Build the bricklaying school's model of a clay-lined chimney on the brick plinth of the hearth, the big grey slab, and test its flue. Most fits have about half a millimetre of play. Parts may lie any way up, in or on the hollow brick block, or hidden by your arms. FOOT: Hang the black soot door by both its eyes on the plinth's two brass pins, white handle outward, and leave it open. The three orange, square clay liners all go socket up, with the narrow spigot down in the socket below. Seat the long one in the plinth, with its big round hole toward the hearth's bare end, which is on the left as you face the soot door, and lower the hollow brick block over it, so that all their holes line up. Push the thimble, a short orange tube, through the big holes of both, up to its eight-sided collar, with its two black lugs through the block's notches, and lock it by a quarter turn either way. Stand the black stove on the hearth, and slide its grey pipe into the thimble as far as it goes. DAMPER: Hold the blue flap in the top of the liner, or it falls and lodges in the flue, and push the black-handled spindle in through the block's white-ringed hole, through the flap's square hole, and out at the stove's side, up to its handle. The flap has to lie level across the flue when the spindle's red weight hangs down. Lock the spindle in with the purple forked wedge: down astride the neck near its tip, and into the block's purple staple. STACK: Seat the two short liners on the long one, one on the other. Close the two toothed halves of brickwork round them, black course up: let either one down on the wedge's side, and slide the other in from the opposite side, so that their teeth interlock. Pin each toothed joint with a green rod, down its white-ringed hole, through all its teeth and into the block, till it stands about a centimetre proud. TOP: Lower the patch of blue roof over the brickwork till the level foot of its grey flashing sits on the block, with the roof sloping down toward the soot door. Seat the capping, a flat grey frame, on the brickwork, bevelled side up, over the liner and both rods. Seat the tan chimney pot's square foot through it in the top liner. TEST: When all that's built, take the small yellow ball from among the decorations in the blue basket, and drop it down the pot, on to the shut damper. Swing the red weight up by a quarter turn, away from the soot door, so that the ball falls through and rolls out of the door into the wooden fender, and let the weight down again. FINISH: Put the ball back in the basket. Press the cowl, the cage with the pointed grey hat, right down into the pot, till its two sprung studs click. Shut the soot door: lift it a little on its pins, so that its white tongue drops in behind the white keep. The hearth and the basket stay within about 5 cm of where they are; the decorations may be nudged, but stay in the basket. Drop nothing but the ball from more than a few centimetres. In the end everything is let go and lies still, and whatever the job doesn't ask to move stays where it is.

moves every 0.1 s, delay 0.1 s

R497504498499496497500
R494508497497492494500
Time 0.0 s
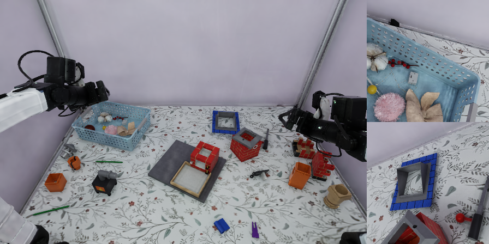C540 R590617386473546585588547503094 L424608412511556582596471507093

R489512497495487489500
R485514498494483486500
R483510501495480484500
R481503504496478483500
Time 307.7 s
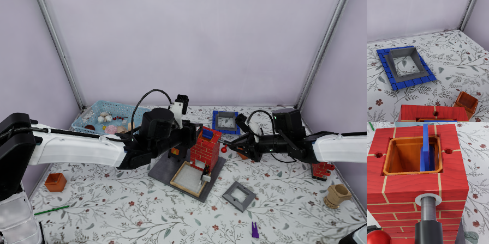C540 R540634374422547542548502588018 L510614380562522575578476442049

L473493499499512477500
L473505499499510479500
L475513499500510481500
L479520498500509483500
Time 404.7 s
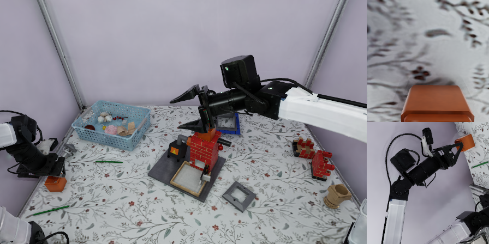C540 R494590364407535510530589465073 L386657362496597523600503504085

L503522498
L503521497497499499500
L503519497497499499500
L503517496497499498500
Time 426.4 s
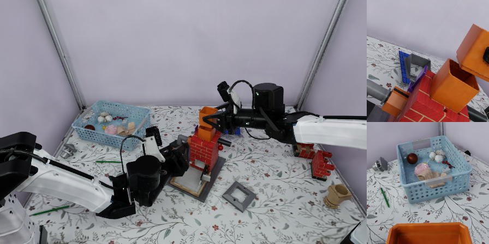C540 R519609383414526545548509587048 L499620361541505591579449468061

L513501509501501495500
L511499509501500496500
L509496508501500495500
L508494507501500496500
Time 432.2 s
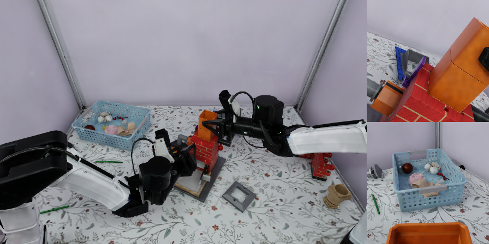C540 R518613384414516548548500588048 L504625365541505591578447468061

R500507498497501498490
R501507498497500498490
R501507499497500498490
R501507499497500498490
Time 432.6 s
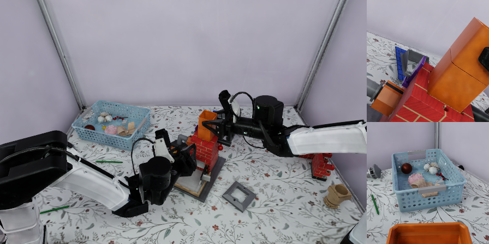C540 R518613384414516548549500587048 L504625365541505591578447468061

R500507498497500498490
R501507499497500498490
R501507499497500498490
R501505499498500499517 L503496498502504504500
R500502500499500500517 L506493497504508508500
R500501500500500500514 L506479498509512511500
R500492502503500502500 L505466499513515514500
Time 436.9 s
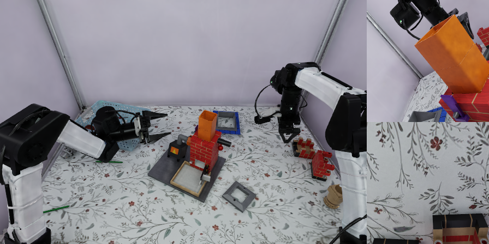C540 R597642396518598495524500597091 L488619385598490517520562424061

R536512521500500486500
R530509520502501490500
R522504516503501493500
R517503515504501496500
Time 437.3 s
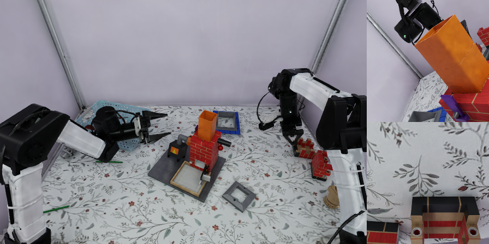C540 R606648399533594491521502598091 L488619385598490517520562424061

R515504514504502498500
R514505513504502499500
R513507513504503500500
R512507514505503500500
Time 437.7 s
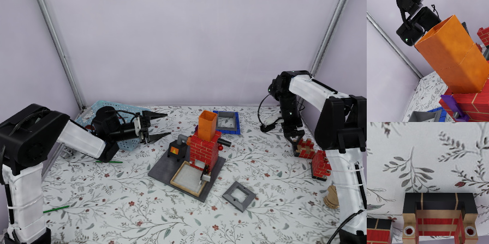C540 R609649400536593490521503598091 L488619385598490517520562424061

R510506510504503501500
R510505507503503501500
R510506504502503501500
R509505503502503501500
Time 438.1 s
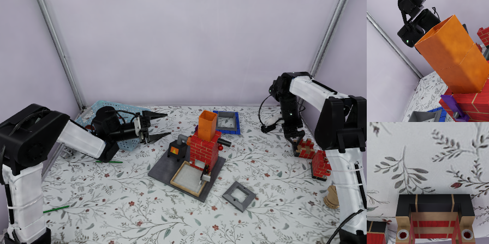C540 R610651401536593490521502598091 L488619385598490517520562424061

R508503505502502501500
R507500507504502501500
R506499508504502501500
R506499508504502501500
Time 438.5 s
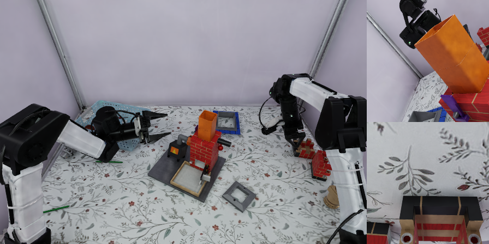C540 R610652400536592488521504598091 L488619385598490517520562424061

R506499507504502501500
R506499507504502501500
R504499506503502501500
R501498503
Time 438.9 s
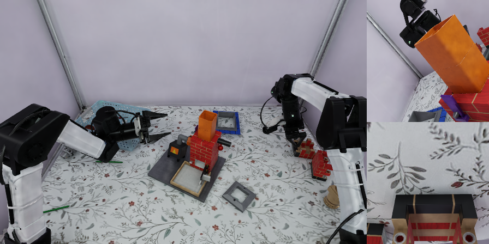C540 R612653401536593490523502597091 L488619385598490517520562424061

R498498502
R497498502
R497498502
R498498502
R498499500
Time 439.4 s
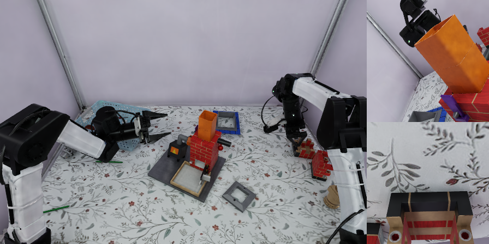C540 R613652402536593491523501597091 L488619385598490517520562424061

hold
R499501499
R499501498
R499501498
hold
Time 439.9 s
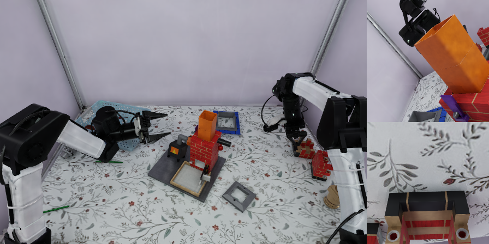C540 R613652402536593491523500597092 L488619385598490517520562424061

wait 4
R502505505502499499500
R503509511505498500500
R507517509505498499500
R510523505503498499500
R512521502503498499500
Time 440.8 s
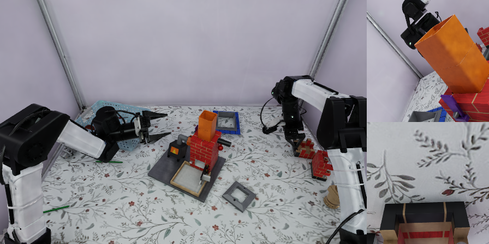C540 R612656402535593491523501597092 L488619385598490517520562424061

R514515503504499499500
R513511505505499499500
R511505508506499499500
R508500509506498499500
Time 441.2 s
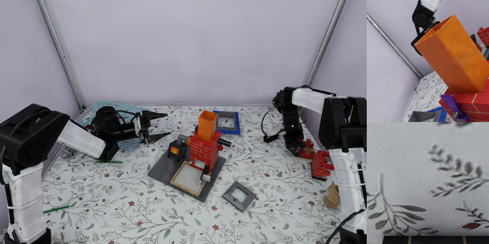C540 R615665400535593488524503597092 L488619385598490517520562424061

R507498507505498499500
R507498504504498499500
R508499502503498499500
R508498502503499499500
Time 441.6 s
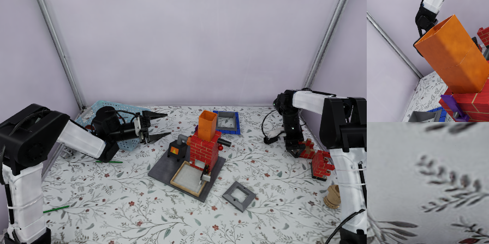C540 R616668400535593489523502597092 L488619385598490517520562424061

R508497502503499499500
R508497500502499499500
R507497500
R507497500
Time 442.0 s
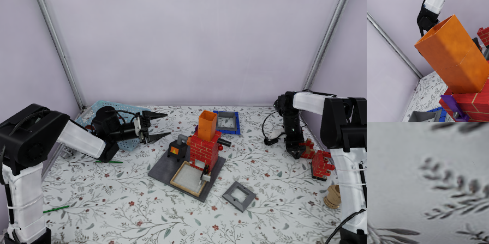C540 R617669400535593490523502597092 L488619385598490517520562424061

R507497500
R507497500
R507497500
R507497500
R507497500
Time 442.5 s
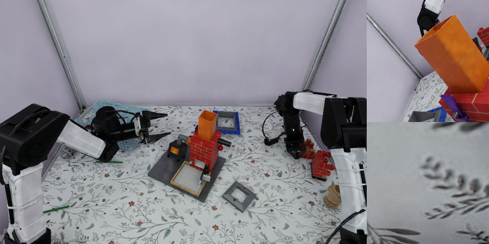C540 R617669400535593490523502597092 L488619385598490517520562424061

R505496500
R503496500
R500496500
R499497501
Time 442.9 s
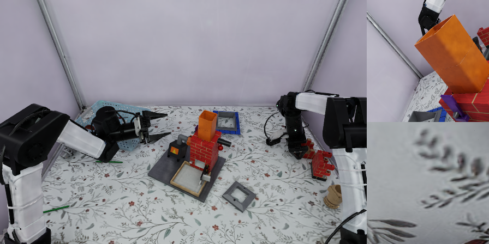C540 R619669400535593491523501597092 L488619385598490517520562424061

R499497501
R499497501
R499497501
R499497501
R499497501
R499497501
R499497501
R499497501
R499497500501500500469
R500498500500500500469
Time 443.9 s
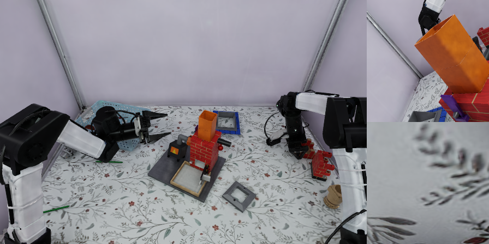C540 R619669400536593491522501597086 L488619385598490517520562424061

R500499500500500500480
R500500499500500500488
R500500499500500500488
R500500499500500500488
R500498496498500500490
R500495492496500500490
R500488493497501500490
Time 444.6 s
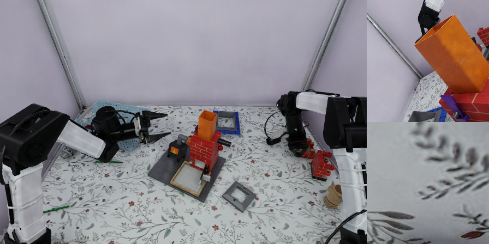C540 R619668400536593491522501597074 L488619385598490517520562424061

R499481496
R496472509506501501490
R492466521513502502490
R488461528520503503490
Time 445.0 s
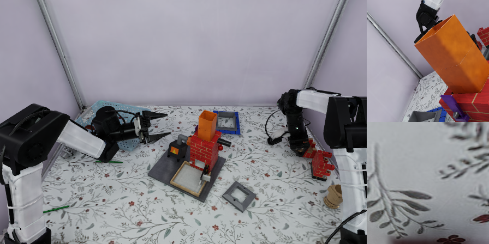C540 R619665399536593489522503597074 L488619385598490517520562424061

R483460534525503505490
R478459536528503506490
R474460537530503508490
R472461534529503509490
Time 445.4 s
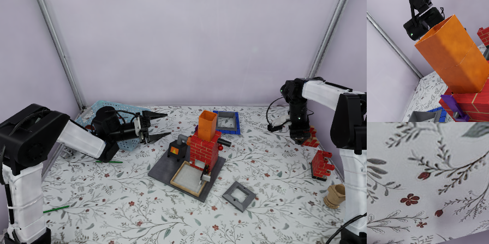C540 R617652405534594507524484596074 L488619385598490517520562424061

R471461533529503511490
R469459533530503512490
R468455533531502513490
R466451531531502514490
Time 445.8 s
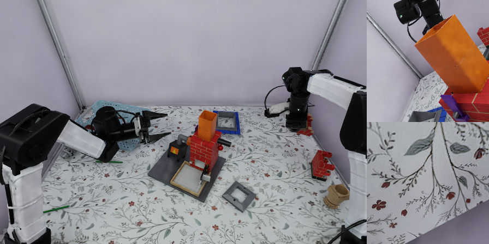C540 R610640411529591529527463589074 L488619385598490517520562424061

R465448531532501515490
R464445529532501516490
R463444527532500517490
R461441524531499518490
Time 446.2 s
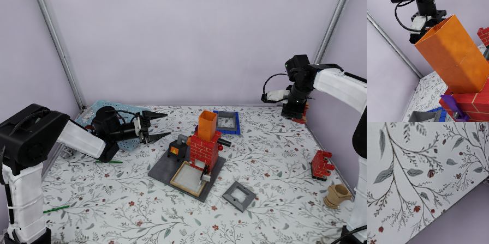C540 R602626415521584551532445577074 L488619385598490517520562424061

R460440522531498519490
R458437519531497521490
R457436516530496522490
R455435513530495523490
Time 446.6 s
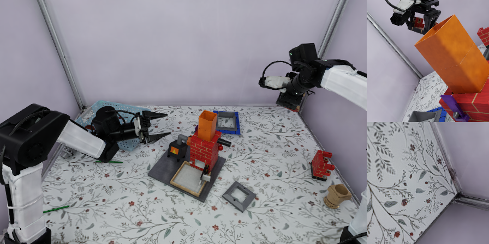C540 R593611417510572569539433564074 L488619385598490517520562424061

R454433510529494524490
R452434506528493525490
R451433503527492527490
R450434499525490528490
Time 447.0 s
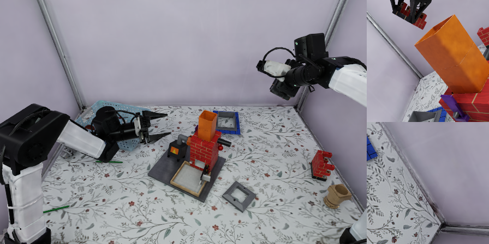C540 R583595415496556582548429551074 L488619385598490517520562424061

R448434496523489529490
R446437492521487529490
R444440489519486530490
R445448488515485529490
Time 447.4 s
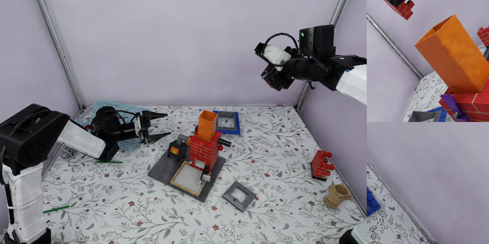C540 R570581411479541589559432544074 L488619385598490517520562424061

R446453488513485528490
R454460492511487524490
R453466491508486523490
R451469490505485523490
